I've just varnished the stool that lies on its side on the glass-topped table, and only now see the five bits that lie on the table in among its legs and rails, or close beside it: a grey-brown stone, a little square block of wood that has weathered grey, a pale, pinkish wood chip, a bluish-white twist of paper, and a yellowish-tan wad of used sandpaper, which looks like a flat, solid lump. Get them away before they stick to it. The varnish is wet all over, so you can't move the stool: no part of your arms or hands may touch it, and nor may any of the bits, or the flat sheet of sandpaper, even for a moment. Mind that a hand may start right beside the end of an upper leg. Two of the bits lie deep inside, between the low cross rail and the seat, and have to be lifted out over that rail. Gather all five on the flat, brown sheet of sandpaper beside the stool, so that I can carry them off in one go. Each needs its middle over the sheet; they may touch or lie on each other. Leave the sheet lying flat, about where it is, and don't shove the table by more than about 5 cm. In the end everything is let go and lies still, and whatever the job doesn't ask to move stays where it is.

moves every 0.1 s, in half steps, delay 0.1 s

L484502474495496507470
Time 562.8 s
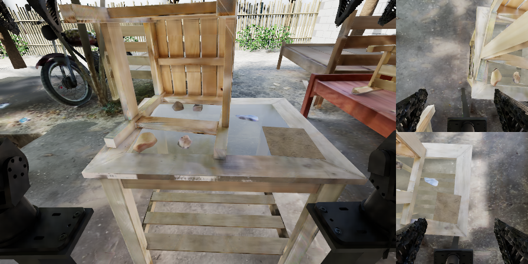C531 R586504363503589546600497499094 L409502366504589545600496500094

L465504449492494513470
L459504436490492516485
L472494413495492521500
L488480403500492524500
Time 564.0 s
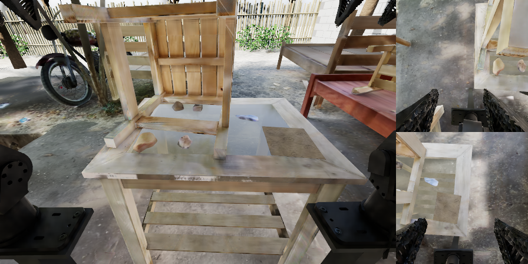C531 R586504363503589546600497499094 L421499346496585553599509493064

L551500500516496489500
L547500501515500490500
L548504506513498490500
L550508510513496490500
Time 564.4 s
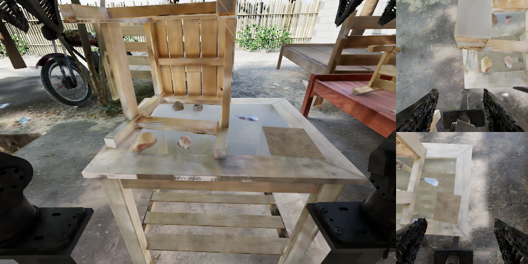C531 R586504363503589546600497499094 L429501345501583555599506490064

L558512509511500490500
L561518512509498491500
L561524516509494492500
L570532517509496492500
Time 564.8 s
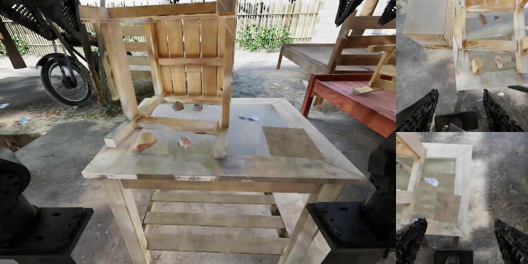C531 R586504363503589546600497499094 L441504344508583556598502482064

L548522519509492492500
L543528529509488494500
L548534535512488496500
L558546535510492498500
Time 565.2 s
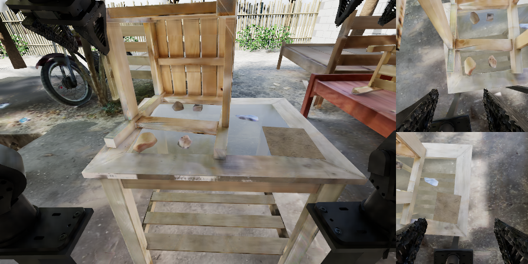C531 R586504363503589546600497499094 L449512346508583555598503481064

L544530531510492496500
L539530540513488496500
L538536549516486497500
L545550553514488502500
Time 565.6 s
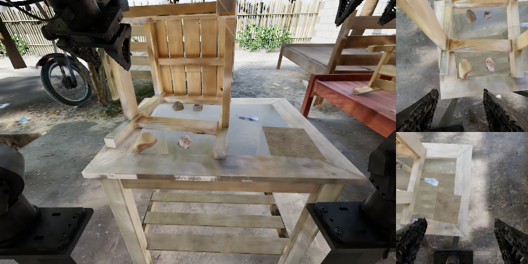C531 R586504363503589546600497499094 L456519350507583556598504483064

L542556562514486502500
L537554567518484499500
L534550570520482499500
L532550572522484498500
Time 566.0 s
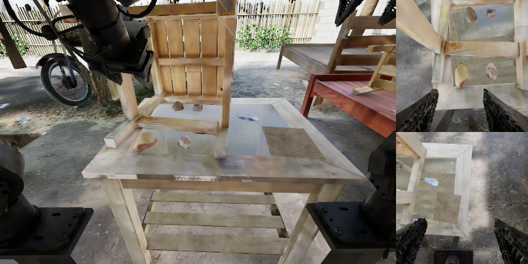C531 R586504363503589546600497499094 L462531357501582557599508486064

L533550576522484498500
L526548575522484498500
L527544581524486498500
L530540582526486496500
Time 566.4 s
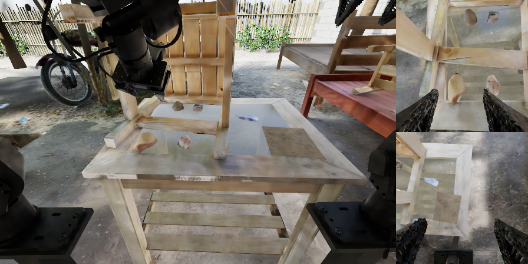C531 R586504363503589546600497499094 L468541365498579561599510491064

L530538582526488496500
L534526588528490496500
L537514591527492494500
L542504595529494491500
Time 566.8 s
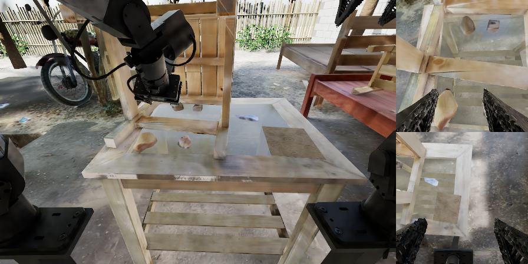C531 R586504363503589546600497499094 L473549376497574567599509495064

L535490579525494492500
L538488583525496490500
L539496589520498489500
L538510595519500491500
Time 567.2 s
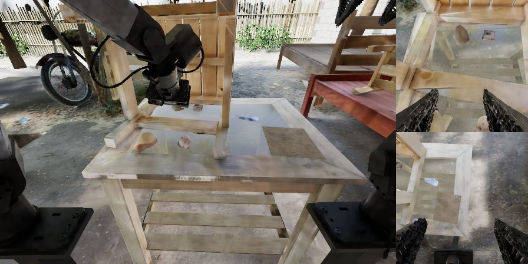C531 R586504363503589546600497499094 L478552385499570572600506496064

L538514597515504492500
L544508598512508488500
L548500596512508486500
L552502593512510486500
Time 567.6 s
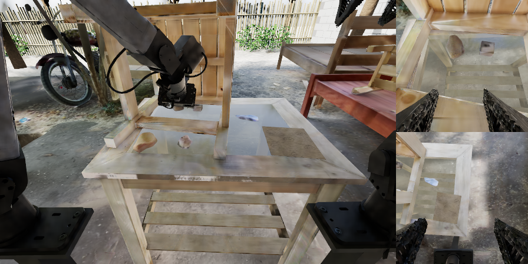C531 R586504363503589546600497499094 L482557398500568574600505495064

L553510587510512486500
L549514579508512487500
L539506563506508489500
L534506549505506491500
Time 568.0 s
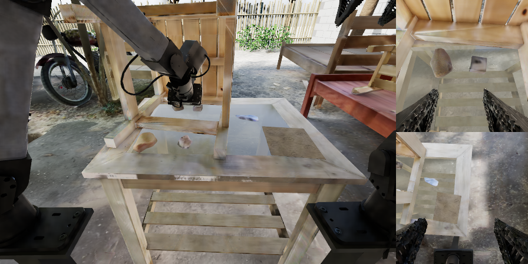C531 R586504363503589546600497499094 L488561409506567574600501491064

L535508539505506491500
L532514535505506493500
L527518530503504493500
L523514529503504495500
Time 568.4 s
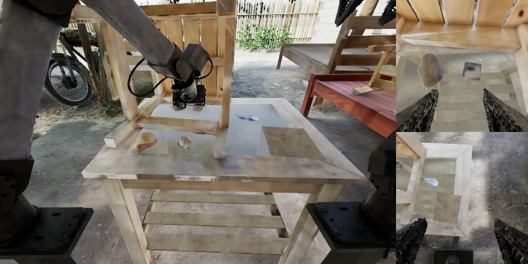C531 R586504363503589546600497499094 L491564412508567574599500489064

L523506529505502493500
L521504527505502493500
L521504527505502493500
L520506525503502493500
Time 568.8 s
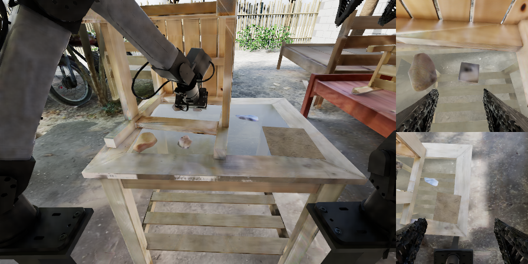C531 R586504363503589546600497499094 L493567413509567574599499488064

L518504523503502495500
L513500520505502495500
L511498518505502495500
L511498516505502495500
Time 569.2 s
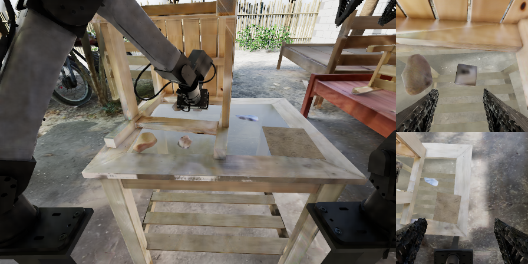C531 R586504363503589546600497499094 L494567414510567574599499488064

L508498515
L508500515
L506500513
L504498512
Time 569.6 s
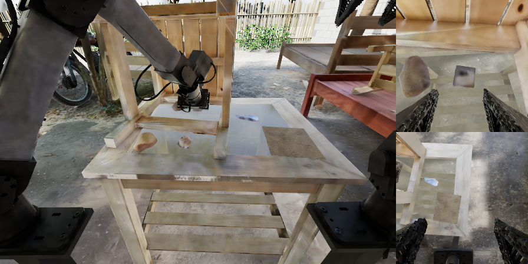C531 R586504363503589546600497499094 L495568415511566574599498487064

L503494508
L503494506
hold
hold
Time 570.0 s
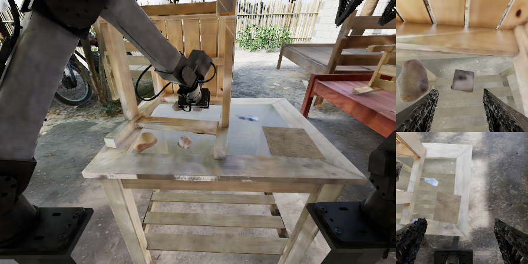C531 R586504363503589546600497499094 L496567416512565575599497487064

L500504498
L498504498
L498504498
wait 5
L496514515494496503500
L493526530493492505500
L501526542498492500500
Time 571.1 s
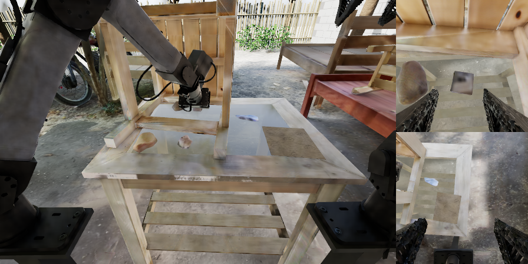C531 R586504363503589546600497499094 L497568419512564576599497488064

L506524539502496498500
L505524521
L508518511
L508504501500500500500
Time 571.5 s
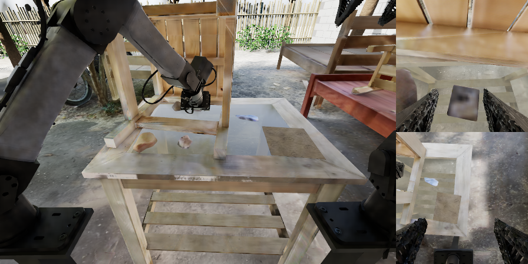C531 R586504363503589546600497499094 L497572424510564576599497489064

L505502493
L503504491496500503495
L503504491496500503495
L503504491496500503492
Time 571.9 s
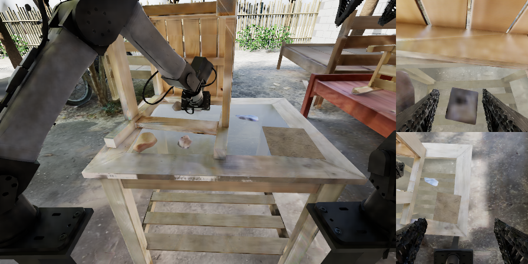C531 R586504363503589546600497499094 L497572424510564576599497489060

L503504491496500503492
L503504491496500503492
L503504491496500503492
L501504492496500503492
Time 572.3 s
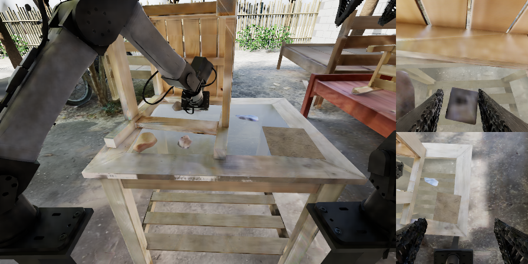C531 R586504363503589546600497499094 L497572424510564576599497489047

L499504494496500503492
L499504494498500502492
L499502496498500500492
L499502496498500500492
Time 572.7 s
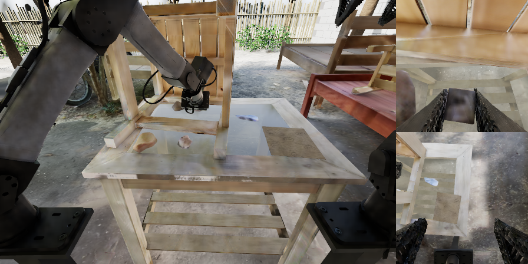C531 R586504363503589546600497499094 L497572424510565575599497490035

L499502496498500500492
L499502496498500500492
L499502496498500500495
L499502496498500500495
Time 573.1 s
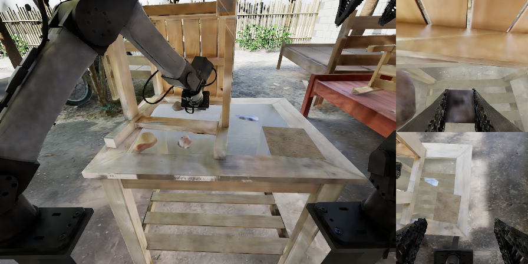C531 R586504363503589546600497499094 L497572424510565575599497490033

L497472484498498502506
L497442470
L496430460
L495422458
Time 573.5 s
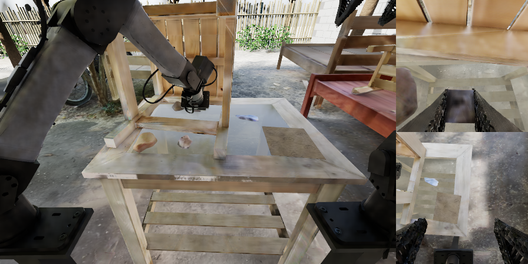C531 R586504363503589546600497499094 L497571421509568573599499489033

L494428475508498497500
L492440491509496494500
L490454502509496494500
L492458503510496496500
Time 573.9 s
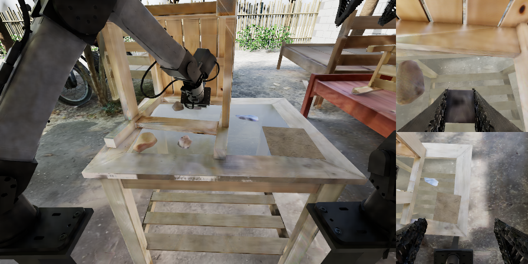C531 R586504363503589546600497499094 L497568417509569572599499488033

L493456505510496496500
L493454505511496494500
L495456507511496494500
L497464509510498496500
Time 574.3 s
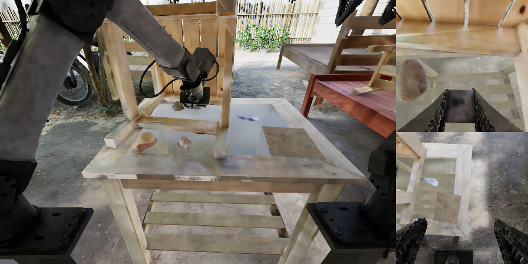C531 R586504363503589546600497499094 L496565417509568572599499489033

L502476510508498497500
L501490508
L503496508
L503496506
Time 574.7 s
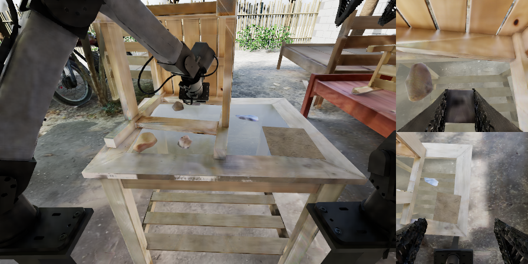C531 R586504363503589546600497499094 L496563417509567574599498490033

L505498503
hold
hold
hold
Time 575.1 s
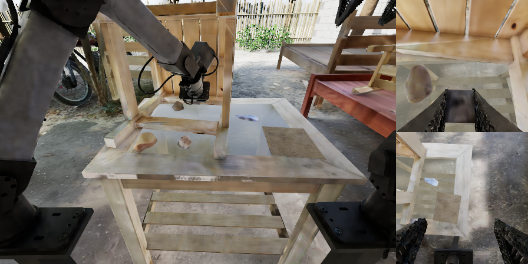C531 R586504363503589546600497499094 L496562418509566575599498490033

hold
L504464489509508494500
L510428476521516491500
L500420451523516492500
L500418439525516494500
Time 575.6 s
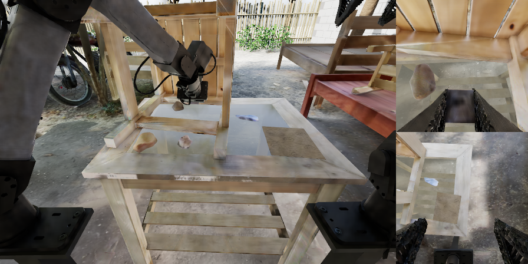C531 R586504363503589546600497499094 L494557414512562578599497487033

L500438437522516496500
L499464429516514499500
L498478425512510502500
L499482417511510502500
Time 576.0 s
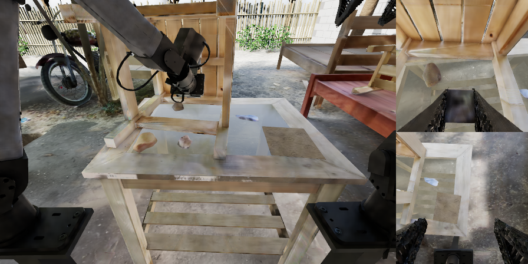C531 R586504363503589546600497499094 L493550402518555581598496480033

L502484415509510503500
L500490415507510503500
L501498417505510505500
L499504441503506504500
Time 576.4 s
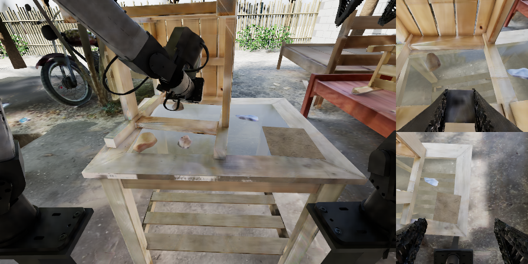C531 R586504363503589546600497499094 L493548387523553582597499474033

L500510439499506506500
L499516433497508507500
L500522415495510509500
L499522431495508509500
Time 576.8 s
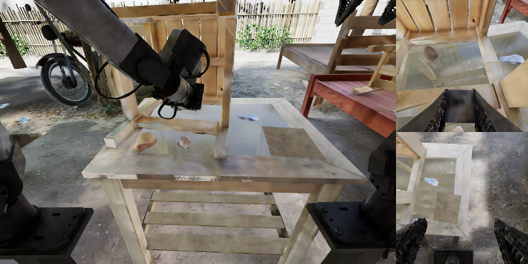C531 R586504363503589546600497499094 L494549376526553581595501469033

L512508439497508507500
L525498443497510505500
L538488433498514502500
L530492447496512503500
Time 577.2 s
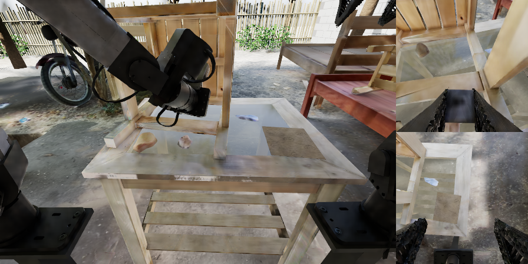C531 R586504363503589546600497499094 L500547367532552579592501462033

L533496454496512503500
L542500459496512503500
L557498454496518501500
L567498453496520501500
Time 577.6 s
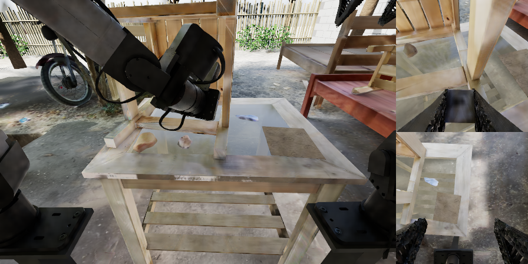C531 R586504363503589546600497499094 L507544359540551577589499454033

L575506462496522503500
L586514466496524503500
L594522467496526503500
L580520471496524503500
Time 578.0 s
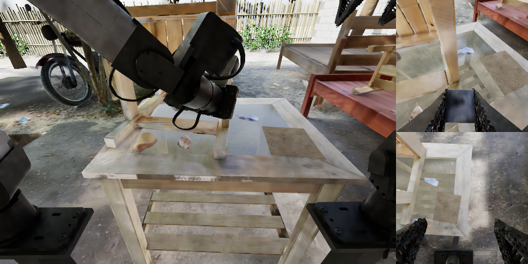C531 R586504363503589546600497499094 L518543355547549573585497447033

L588522490496526503500
L592524507498526502500
L596530517498526502500
L596536519498528502500
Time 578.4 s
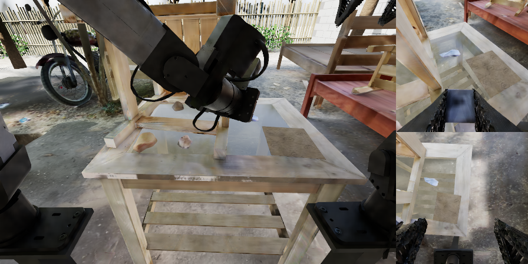C531 R586504363503589546600497499094 L530544354554549569580497439033

L595536525498530502500
L596536527500530500500
L596538529500534500500
L596542531500536500500
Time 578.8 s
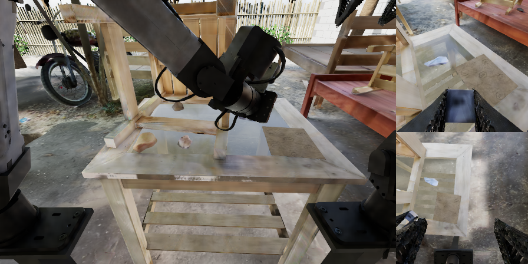C531 R586504363503589546600497499094 L542547360560548564574498432033

L592544532500536500500
L585554535498534502500
L579564536495536507500
L572570533493534509500
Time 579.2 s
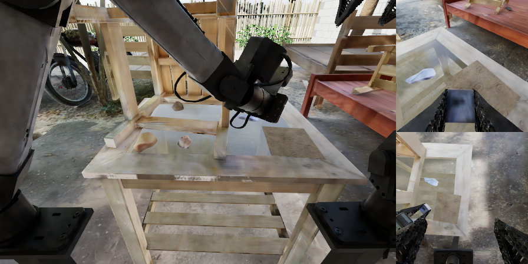C531 R586504363503589546600497499094 L555551367568547557565498424033

L563570536493532509500
L552574532491530509500
L543576526490528512500
L535576519490524512500
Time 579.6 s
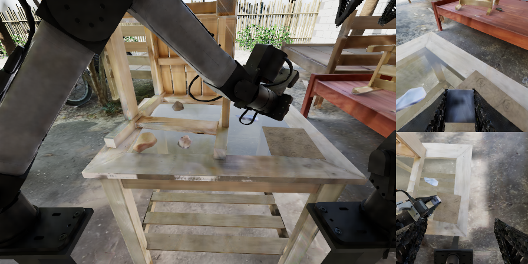C531 R586504363503589546600497499094 L564554375573545551558498419033

L525570506490520512500
L519572495492516511500
L514576488491512509500
L514576488493510507500
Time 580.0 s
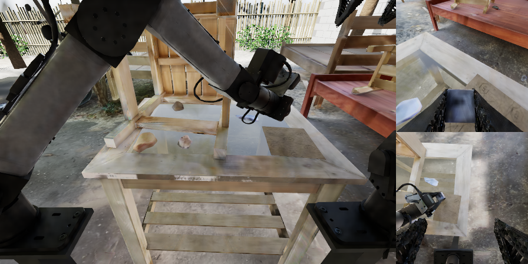C531 R586504363503589546600497499094 L566557378574546548555498417033

L512570488495508507500
L512562488495508505500
L513554490495508505500
L511554492495508505500
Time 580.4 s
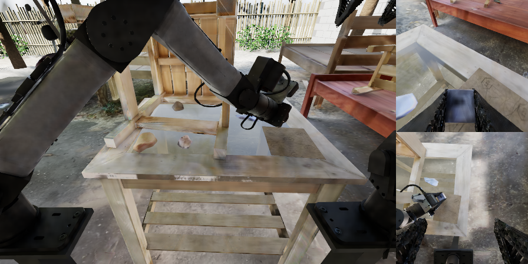C531 R586504363503589546600497499094 L566562378573549548555498417033

L509556492495508505500
L509550492495508505500
L511544490494508503500
L513542490496508503500
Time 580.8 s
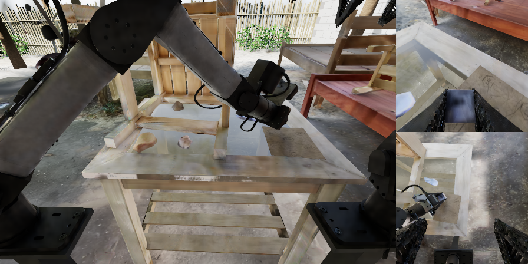C531 R586504363503589546600497499094 L566563378573550547555498417033

L511542490496508503500
L511542492496508503500
L509536491496508503500
L509520492496506501500
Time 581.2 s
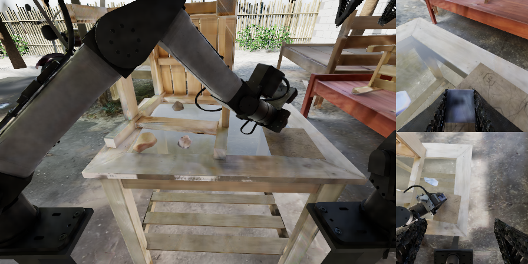C531 R586504363503589546600497499094 L566569377572552545554498416033

L507500495
L506490499
L502494500
L500496500
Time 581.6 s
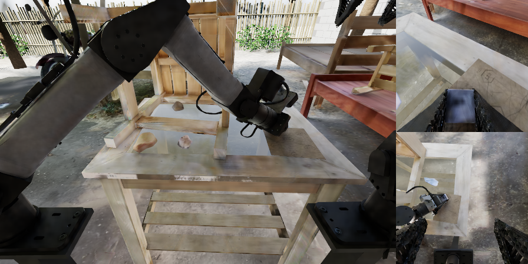C531 R586504363503589546600497499094 L567569376574552544553497415033

L500496502
hold
L500496502
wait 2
L500498500500500500527
L500498500502500500527
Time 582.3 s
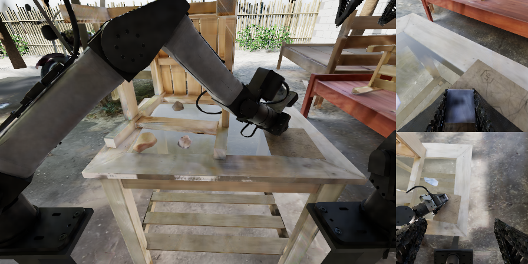C531 R586504363503589546600497499094 L568569376574552544553497415045

L500498500500500500514
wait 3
L498458500502500498500
L498418500505500495500
L498398498505496493500
L495380497507492491500
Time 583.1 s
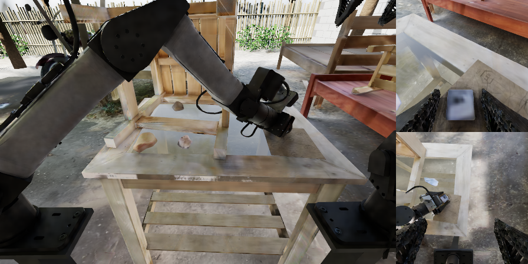C531 R586504363503589546600497499094 L568567376574551544552497415059

L488386488509478492500
L483406472507466495500
L471440444502458500500
L456466426499454504500
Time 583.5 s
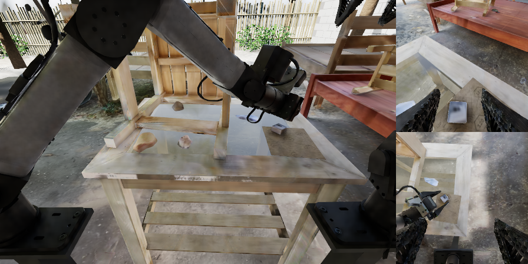C531 R586504363503589546600497499094 L569551373573543552559497419059

L445484436495456507500
L424486454495454509505
L403486467493454509505
L399486474494458511500
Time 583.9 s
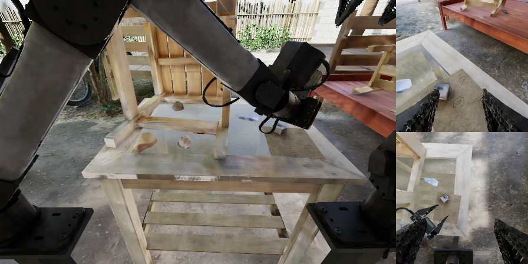C531 R586504363503589546600497499094 L564551360564547561570497429064

L391482479493460509500
L389486477493462509500
L382494474494462511500
L379496479494462513507
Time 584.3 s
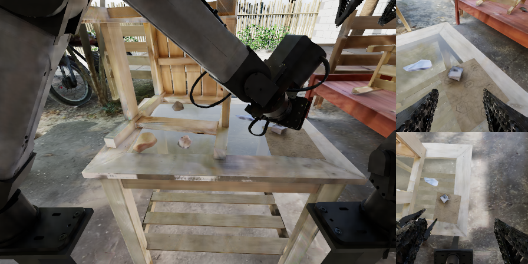C531 R586504363503589546600497499094 L552549357553551568580496440064

L374498484496462513507
L370498487496462515500
L368498497498462514500
L367498505500462514500
